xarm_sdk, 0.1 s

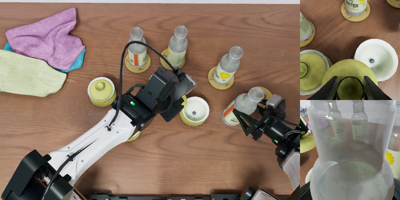R 278 -243 152, 70 69 -17, 68 -72 -13, 61. L 306 -47 155, 42 -53 -74, -78 -62 0, 27. Camera 23 45 913, 34 -2 -94, 0 -100 2
right.set_servo_cartesian([278.3, -243.3, 152.0, -142.2, -77.5, 6.1])
right.set_gripper_position(573)
left.set_servo_cartesian([306.3, -46.9, 154.9, -179.9, -42.6, -51.7])
left.set_gripper_position(255)

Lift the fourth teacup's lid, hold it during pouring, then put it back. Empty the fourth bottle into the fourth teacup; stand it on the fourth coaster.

right.set_servo_cartesian([294.1, -272.6, 148.3, -145.1, -78.5, 2.0])
right.set_gripper_position(457)
left.set_servo_cartesian([300.7, -64.9, 145.3, -180.5, -41.7, -50.3])
left.set_gripper_position(143)
